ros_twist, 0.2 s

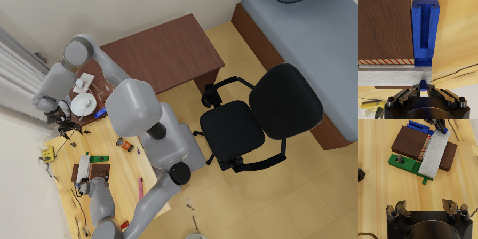R 469 -267 132, 10 38 -92, 99 -6 8, 73. L 581 -5 34, 63 -30 -72, 43 90 0, 14. Camera -7 210 1188, -13 -28 -95, -90 43 0

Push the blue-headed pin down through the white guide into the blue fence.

right_twist: {linear: {x: 0.000, y: 0.000, z: 0.000}, angular: {x: 0.00, y: 0.00, z: 0.00}}
right_gripper: {position: 0.073}
left_twist: {linear: {x: 0.000, y: 0.000, z: 0.000}, angular: {x: 0.00, y: 0.00, z: 0.00}}
left_gripper: {position: 0.029}
